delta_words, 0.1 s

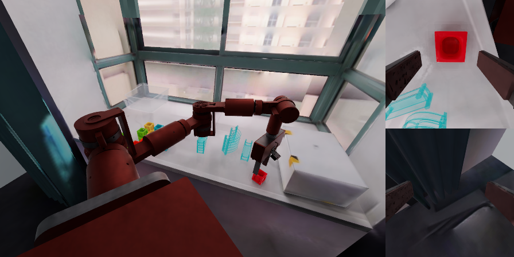R 690 688 -109, 65 65 40, 52 0 -85, 94. L 298 515 476, 1 100 0, -75 0 -66, 70. Base. Head 58 33. Camera 589, 0 55 84, 100 0 0

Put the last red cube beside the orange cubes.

R right 0 L right 1 down 2 near 1 tipaway 0 open 1 B500500499 E499500
